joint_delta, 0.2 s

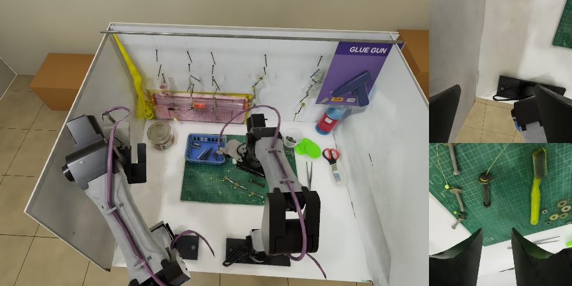R joints 6 84 60 -61 0 -64, 251 -156 92, 9 0 -100, 94 -33 8, 32. L joints 36 61 81 -86 6 26, 141 250 254, 39 16 -91, 17 -98 -10, 87. Camera -85 -14 863, 50 3 -87, 6 -100 0

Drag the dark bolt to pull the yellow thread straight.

R496532476516500517501
